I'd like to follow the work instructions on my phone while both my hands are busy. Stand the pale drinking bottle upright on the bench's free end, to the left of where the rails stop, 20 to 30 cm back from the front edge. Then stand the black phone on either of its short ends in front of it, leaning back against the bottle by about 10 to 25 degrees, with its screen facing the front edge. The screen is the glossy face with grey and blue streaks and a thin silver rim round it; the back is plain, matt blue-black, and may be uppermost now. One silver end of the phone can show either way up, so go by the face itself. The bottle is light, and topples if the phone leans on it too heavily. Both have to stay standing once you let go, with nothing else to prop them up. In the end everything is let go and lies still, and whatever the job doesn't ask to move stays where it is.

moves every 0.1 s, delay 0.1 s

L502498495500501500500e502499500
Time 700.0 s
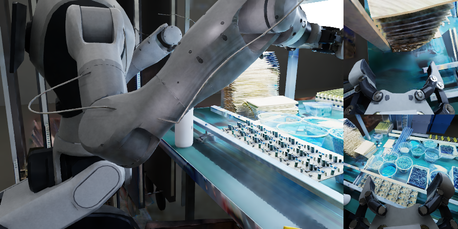C513 R579504422572526564566501425127e472541379 L545532595578560518521501402126e431539592

L508491480499505498500e508496501
L515482458498511497500e515492502
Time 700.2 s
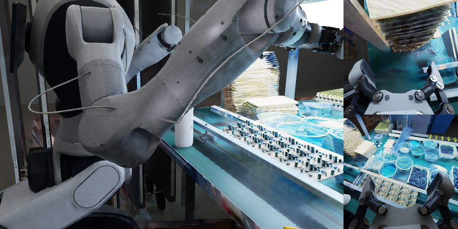C513 R579504422572526564566501425127e472541379 L545531594579559517520501402126e431538592

L518473438498517496500e523487503
L518466420498522495500e529482503
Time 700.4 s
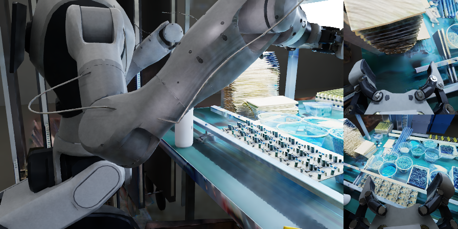C513 R579504422572526564566501425127e472541379 L549528584581558508511499401126e435536593

L512462406499526495500e533476503
L503462396501528496500e537470503
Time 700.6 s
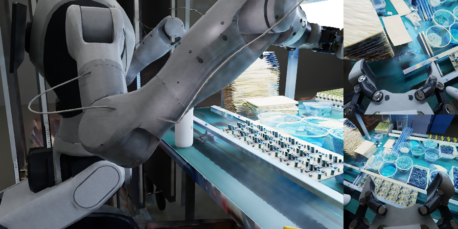C513 R579504422572526564566501425127e472541379 L552521566583556493494496400126e441533594

L491466392503530498500e538463503
L478474391504531500500e538457502
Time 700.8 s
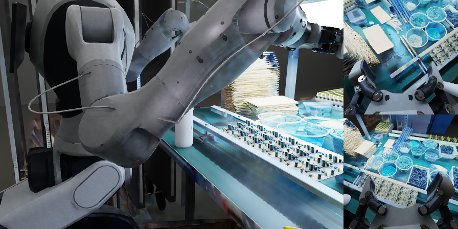C513 R579504422572526564566501425127e472541379 L552514544580554476473497404126e448526594

L467484399507530502500e535452500
L457497411510528505500e532448498
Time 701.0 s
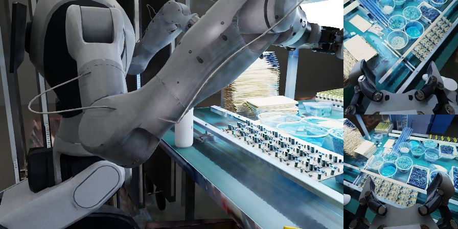C513 R579504422572526564566501425127e472541379 L549510527575555463458497409126e453520595

L451507426512526507500e527444497
L449518443514522509500e522443495
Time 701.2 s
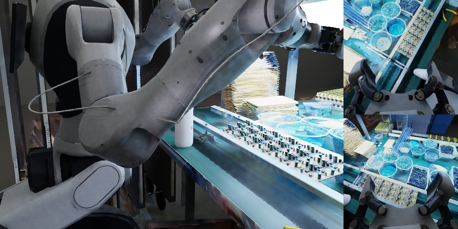C513 R579504422572526564566501425127e472541379 L538510504560562450436500423126e461507594

L450525462516518510500e516442494
L454530478516514510500e511443493
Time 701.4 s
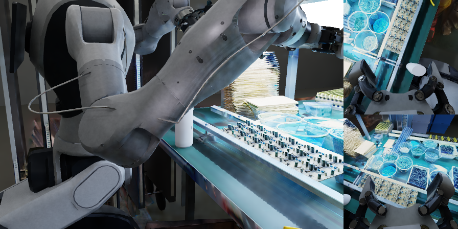C513 R579504422572526564566501425127e472541379 L527514493547571448425501434126e465496593

L461531493516509510500e505446492
L467530505516505510500e502449491
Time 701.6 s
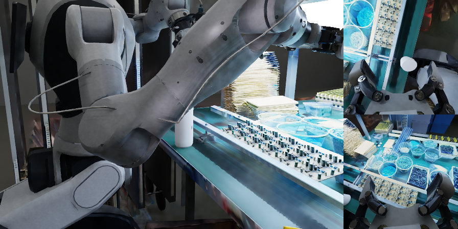C513 R579504422572526564566501425127e472541379 L517520489536580452419501441126e467485592

L474526512515502509500e498455491
L481521516513500508500e496461491
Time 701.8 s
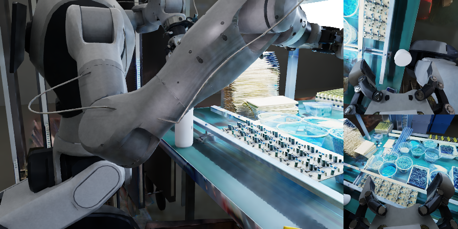C513 R579504422572526564566501425127e472541379 L511526490528587460417501444126e467475590

L486516516510499506500e495469493
L491511514507498504500e495477495
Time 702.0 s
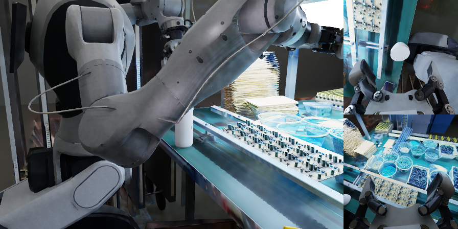C513 R579504422572526564566501425127e472541379 L507530493523592467418500443126e467468589

L495507509505499502500e497486497
L498503504e499494498
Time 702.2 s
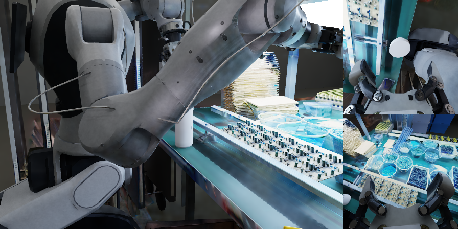C513 R579504422572526564566501425127e472541379 L505532495521594471418500442126e466464588

hold
hold
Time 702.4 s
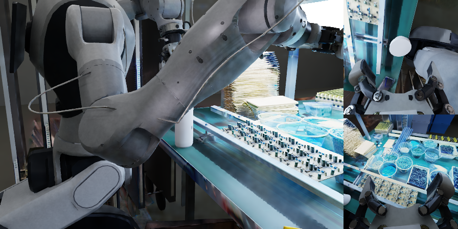C513 R579504422572526564566501425127e472541379 L505533496521594472418501442126e466463587

hold
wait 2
L502515498500500500486
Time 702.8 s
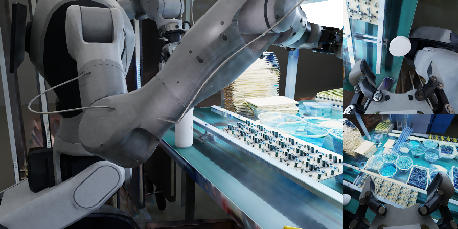C513 R579504422572526564566501425127e472541379 L505533496521594473418501442126e466463587

L504528497500500500486
L502525498500500501490
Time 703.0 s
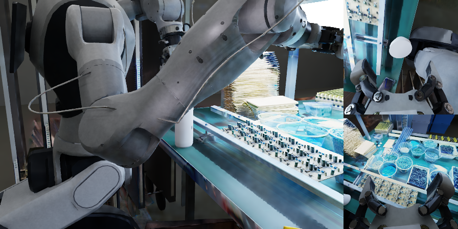C513 R579504422572526564566501425127e472541379 L506536495521594473418502443118e467464587

L503520497
L505519495
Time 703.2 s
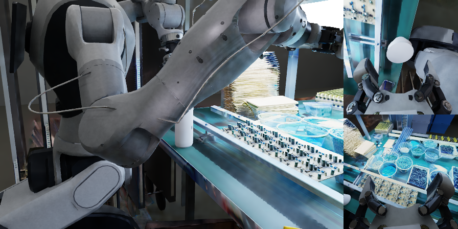C513 R579504422572526564566501425127e472541379 L506541495521594473418501443113e468466586

L503519495
L502511497
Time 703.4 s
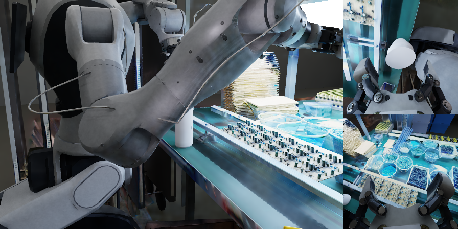C513 R579504422572526564566501425127e472541379 L507545494521594473418501443112e469468585

L502508498
L504509497
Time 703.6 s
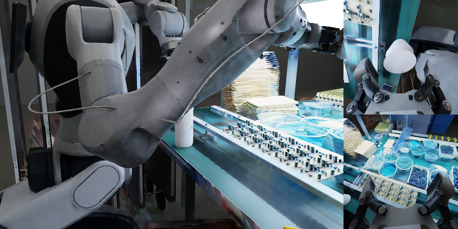C513 R579504422572526564566501425127e472541379 L507547493520594473418501443112e470469584

L503509497
L503508498
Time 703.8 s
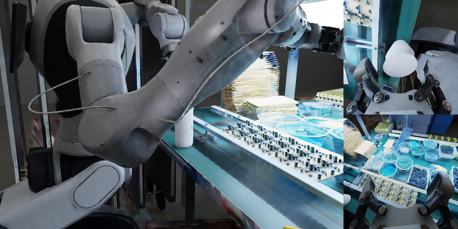C513 R579504422572526564566501425127e472541379 L507548493520594473418501443112e471470583

L503507498
L502508498
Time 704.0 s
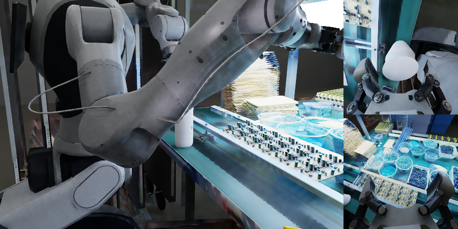C513 R579504422572526564566501425127e472541379 L508550492520594473418501443112e472471583

L502507498
L502505499
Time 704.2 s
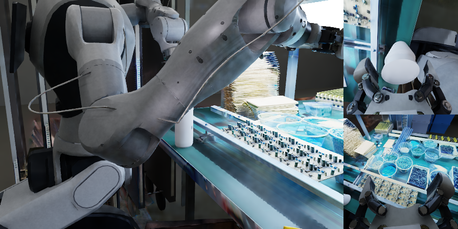C513 R579504422572526564566501425127e472541379 L508551492520594473418501443112e472471582

L502502499
hold
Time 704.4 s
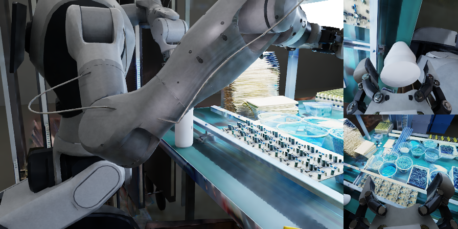C513 R579504422572526564566501425127e472541379 L508552492520594473418501443112e472472582

hold
hold
L501500500500499500460
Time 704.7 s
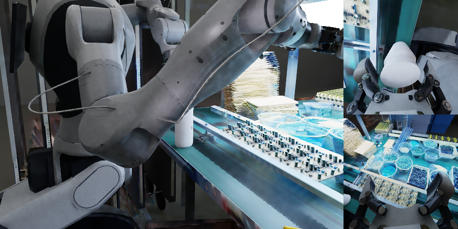C513 R579504422572526564566501425127e472541379 L508552492520594473418501443112e472472582

L501500500500500500460
L500500500500500500460
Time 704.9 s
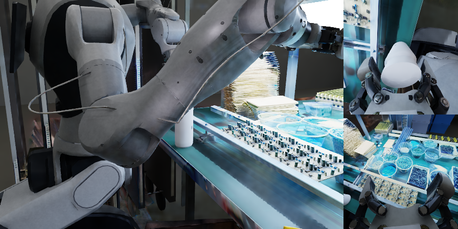C513 R579504422572526564566501425127e472541379 L508552492521594473418501442090e472472582

L500500500500500500460
L500500500500500500460
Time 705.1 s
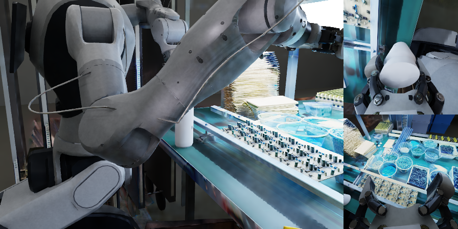C513 R579504422572526564566501425127e472541379 L508552492521594473418501442074e472472582

L500500500500500500460
L500500500500500500460
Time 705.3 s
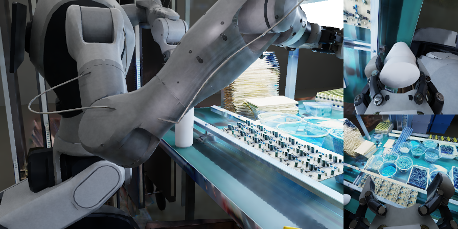C513 R579504422572526564566501425127e472541379 L508552492521594473418501442073e472472582

hold
hold
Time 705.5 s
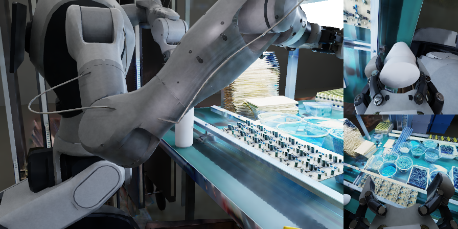C513 R579504422572526564566501425127e472541379 L508552492521594473418501442073e472472582

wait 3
L500479500
L500457500
L506444503500496499490
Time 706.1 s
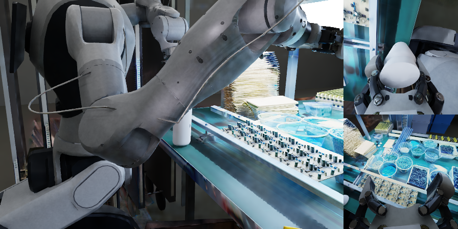C513 R579504422572526564566501425127e472541379 L507551492519595474418500442073e472471582

L509445508501492499490
L512462515502486500490
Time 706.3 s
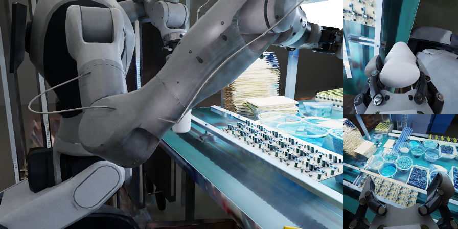C513 R579504422572526564566501425127e472541379 L507538493519595475420500440073e470465583

L513476519503482501490
L512485523504481503490
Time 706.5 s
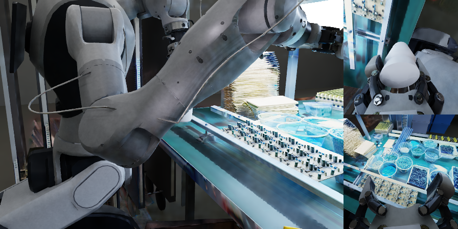C513 R579504422572526564566501425127e472541379 L509531497520596479428500431073e468461583

L512485522504482502490
L513486523504482502490
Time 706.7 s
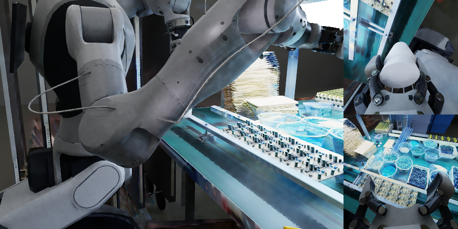C513 R579504422572526564566501425127e472541379 L511529502520597485437501422073e467459583

L512487523505482503490
L512487523505481503490e492479493
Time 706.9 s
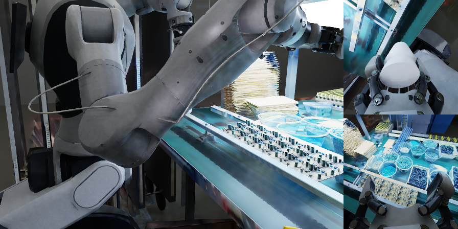C513 R579504422572526564566501425127e472541379 L513527506519598491448502415073e466457583

L511487522504481502490e491477492
L512488525505481502490
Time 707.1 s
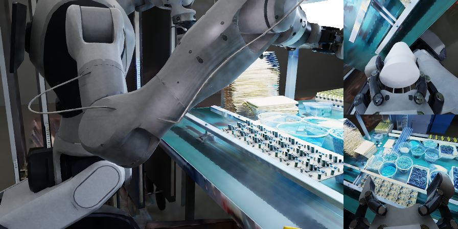C513 R579504422572526564566501425127e472541379 L514525511517599496460503409073e465454581

L512489526505481502490
L511490527504481502490
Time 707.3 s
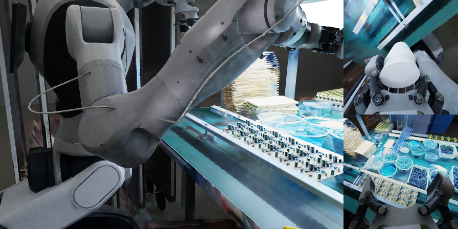C513 R579504422572526564566501425127e472541379 L516523516515599502472506404073e463451580

L510491528504481502490e488479492
L509492531504481501490e486477492
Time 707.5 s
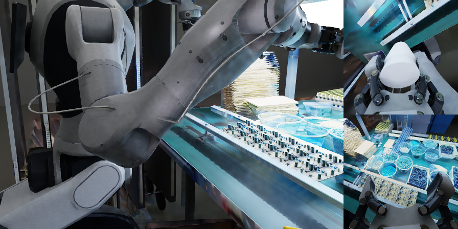C513 R579504422572526564566501425127e472541379 L517522522512599506485508401073e462448579

L511492536505481499490
L509496537503482500490
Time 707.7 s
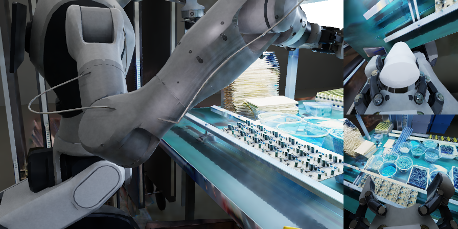C513 R579504422572526564566501425127e472541379 L519520528510599511498511401073e460444578

L507498538503482500490e488489502
L504498528502487499490e488486497
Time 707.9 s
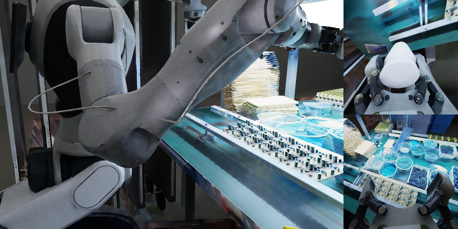C513 R579504422572526564566501425127e472541379 L520520535508599514511513401073e458443579

L505499529502489497490
L503502533502488497490
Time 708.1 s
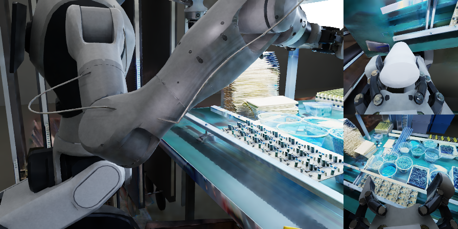C513 R579504422572526564566501425127e472541379 L521520541507598516519514403073e456441579

L502504536502487498490
L502506535501489497490e488494506
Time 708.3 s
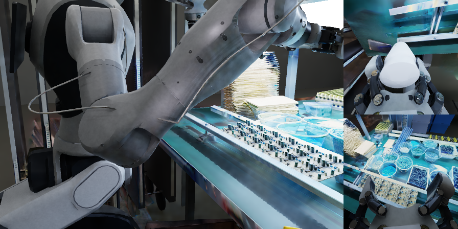C513 R579504422572526564566501425127e472541379 L521521548507598518528515405073e454441581

L502508536501489496490e486493506
L500507540502489496490
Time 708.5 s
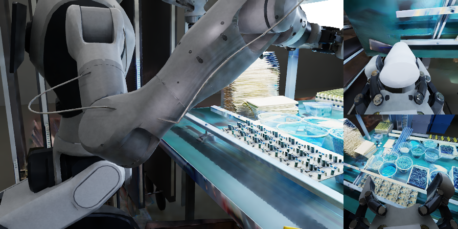C513 R579504422572526564566501425127e472541379 L521523554508598519535515408073e452440583

L500504524501493498490
L500505522501492498490
